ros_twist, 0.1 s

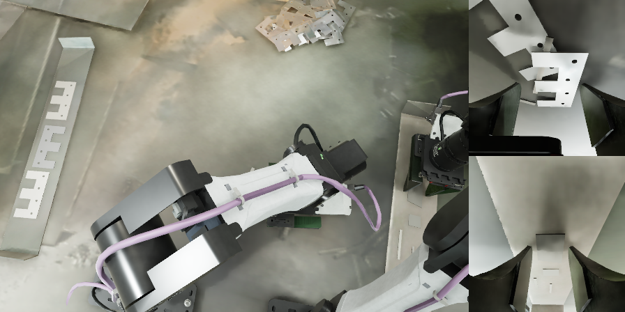R 305 -353 15, 0 0 -100, -7 -100 0, 42. L 227 -49 16, 9 -1 -100, -99 -12 -9, 70. Camera 67 4 696, 33 6 -94, 17 -99 0

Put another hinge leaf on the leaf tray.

right_twist: {linear: {x: 0.000, y: 0.000, z: 0.000}, angular: {x: 0.00, y: 0.00, z: 0.00}}
right_gripper: {position: 0.042}
left_twist: {linear: {x: -0.002, y: 0.004, z: 0.000}, angular: {x: 0.00, y: 0.00, z: 0.00}}
left_gripper: {position: 0.070}
